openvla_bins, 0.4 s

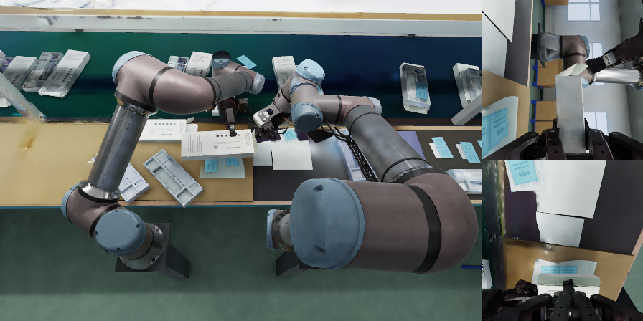R 64 -92 930, -42 48 77, 13 87 -47, 0. L -32 -92 975, 18 86 -48, 2 -49 -87, 31. Camera 930, 2 -49 -87

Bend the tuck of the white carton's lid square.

122 136 139 128 129 129 0 128 128 128 128 128 128 0
